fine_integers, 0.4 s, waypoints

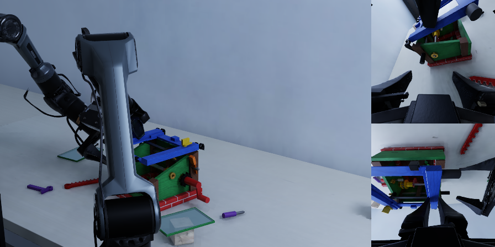R 349 23 138, 49 -9 -87, 17 99 0, 20. L 390 113 68, 21 -83 -51, -87 9 -49, 100. Camera -577 -894 577, 73 61 -31, 64 -77 0
34932,2258,13792,2222,26142,-623,1953,39048,11259,6812,13941,-20344,13126,9950

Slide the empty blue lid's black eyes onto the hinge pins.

34935,2761,13793,2251,26160,-650,0,39037,11275,6785,13944,-20364,13105,9939
